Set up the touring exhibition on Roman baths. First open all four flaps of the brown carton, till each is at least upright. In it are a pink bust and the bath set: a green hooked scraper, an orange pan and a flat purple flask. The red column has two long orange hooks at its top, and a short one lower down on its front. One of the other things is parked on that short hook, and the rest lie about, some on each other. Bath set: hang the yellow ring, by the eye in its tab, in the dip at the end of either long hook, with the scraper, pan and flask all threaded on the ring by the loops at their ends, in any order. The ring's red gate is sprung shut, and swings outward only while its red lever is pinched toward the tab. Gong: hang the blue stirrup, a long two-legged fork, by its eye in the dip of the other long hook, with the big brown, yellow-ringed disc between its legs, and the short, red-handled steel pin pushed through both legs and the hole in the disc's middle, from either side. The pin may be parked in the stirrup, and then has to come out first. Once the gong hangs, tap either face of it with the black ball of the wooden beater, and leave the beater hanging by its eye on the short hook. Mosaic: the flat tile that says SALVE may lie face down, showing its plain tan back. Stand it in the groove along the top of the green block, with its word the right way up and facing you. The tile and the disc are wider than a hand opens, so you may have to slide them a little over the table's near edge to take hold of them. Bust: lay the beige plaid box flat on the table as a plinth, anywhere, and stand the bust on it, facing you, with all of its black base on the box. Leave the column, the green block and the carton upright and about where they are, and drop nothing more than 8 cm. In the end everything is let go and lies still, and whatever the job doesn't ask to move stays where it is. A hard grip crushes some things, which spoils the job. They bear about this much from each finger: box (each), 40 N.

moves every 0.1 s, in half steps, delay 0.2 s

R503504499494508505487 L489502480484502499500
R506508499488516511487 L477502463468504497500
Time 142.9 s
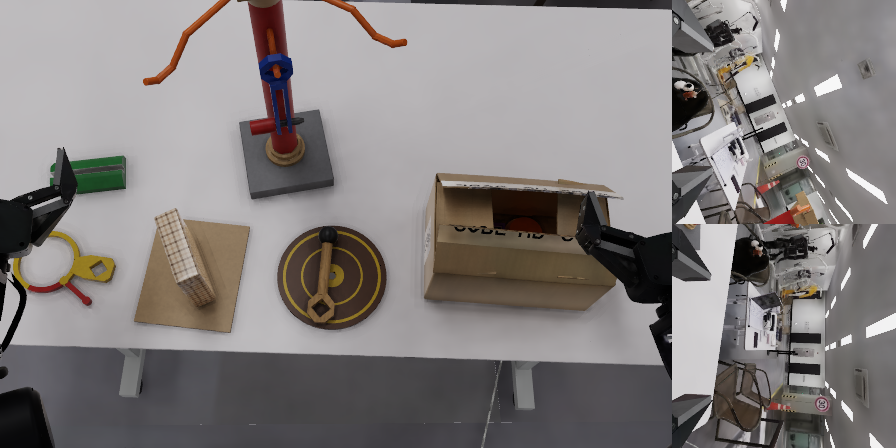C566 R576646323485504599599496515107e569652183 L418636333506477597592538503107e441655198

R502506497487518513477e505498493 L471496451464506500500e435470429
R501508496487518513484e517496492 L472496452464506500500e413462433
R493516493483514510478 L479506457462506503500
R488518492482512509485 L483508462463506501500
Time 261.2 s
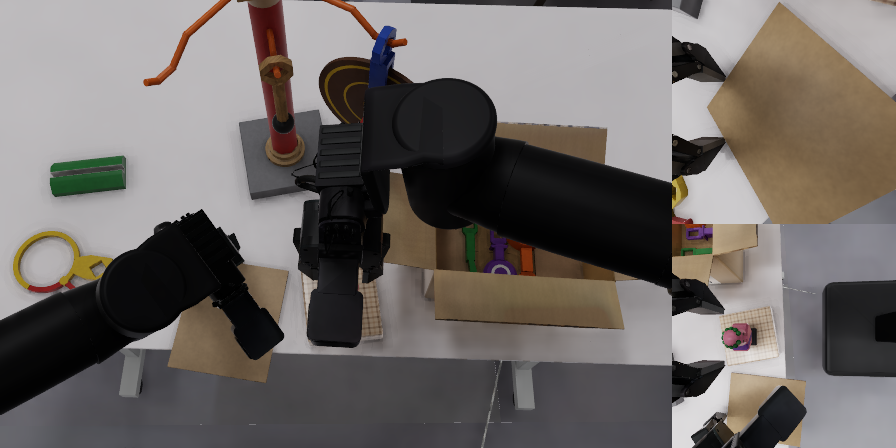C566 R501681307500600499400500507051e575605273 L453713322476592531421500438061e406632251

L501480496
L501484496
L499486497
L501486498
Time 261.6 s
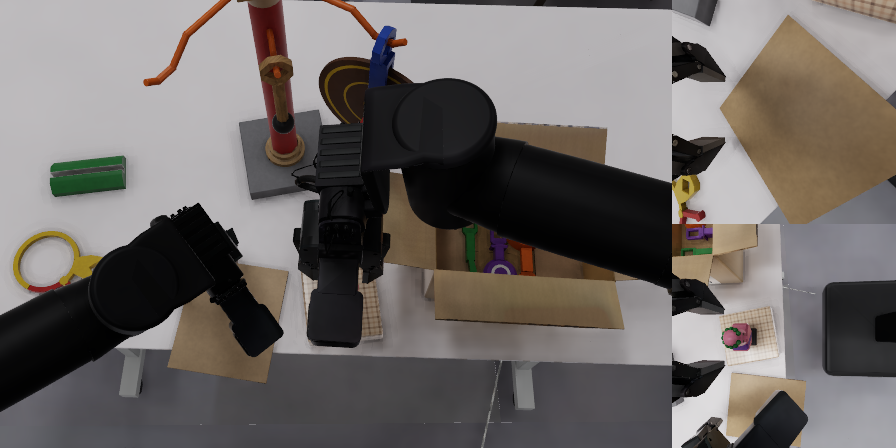C566 R501681307500600499400500507051e575605273 L453709322476592531421500438061e405631250

L501484498
L501486498
L499492497
hold
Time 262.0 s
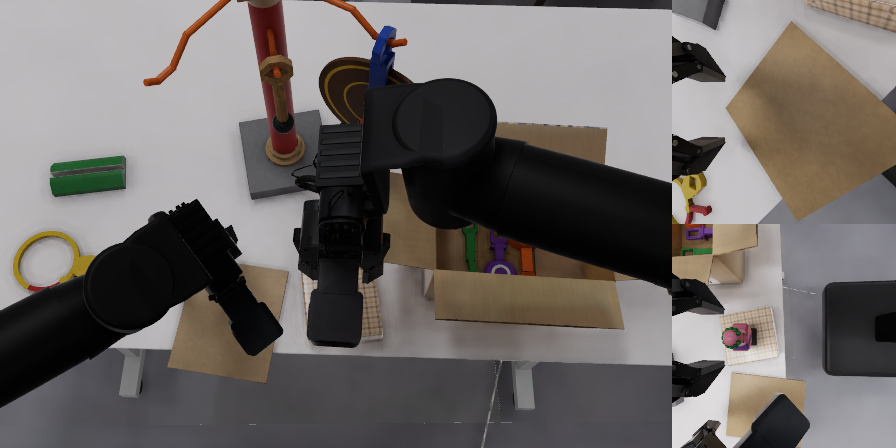C566 R501681307500600499400500507051e575605273 L453706322476592531421500438061e404630250

hold
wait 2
R496502481500508514500 L496486492501498488500
R490504462501516530500 L493474488500496476500
R488506450502516536500 L489466488499496473495
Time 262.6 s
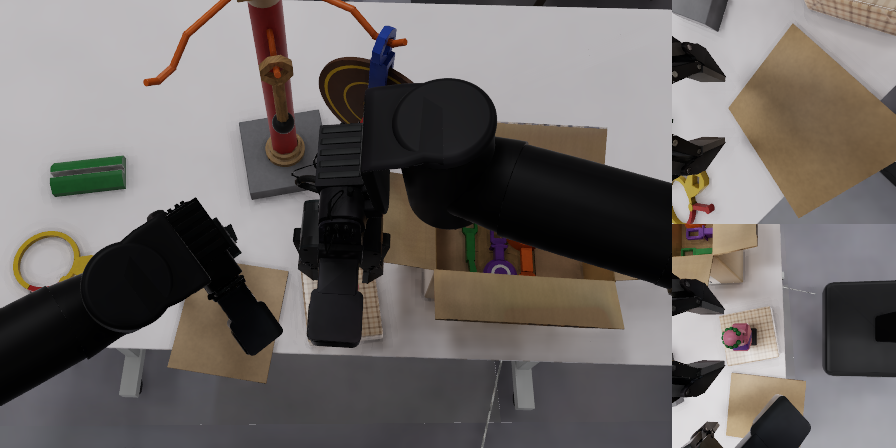C566 R501681307498600499400498508051e577606272 L453706322477592531421501438061e403629250

R484504448502516536500 L492466487499496473495
R484510453502516536500 L493466486499496473494
R486516457502516536500 L491466484499496473500
R484522463502516536495 L490466486500496471500
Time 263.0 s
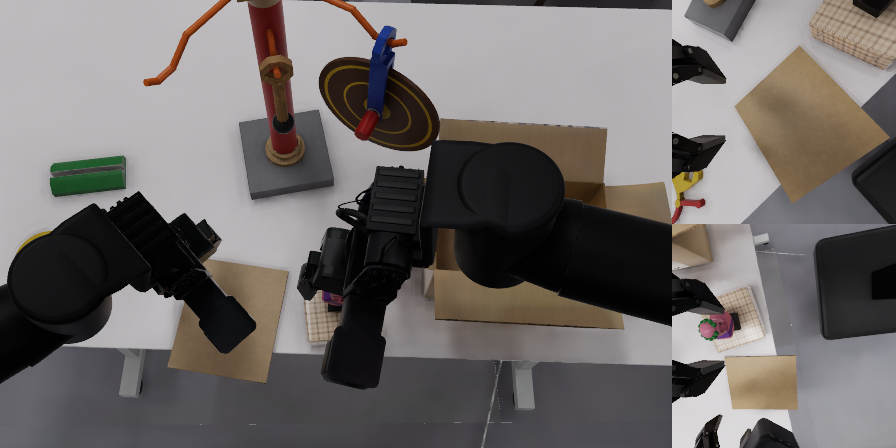C566 R498682299474596504406473520051e591612264 L452699319495595529425516436056e394624244

R484528470505516535495 L490466486500494471500
R481536478506518533494 L489466485499494473495
R481542482507518532500 L490468486499496473495
R481540482509518533500 L490468486499496473495
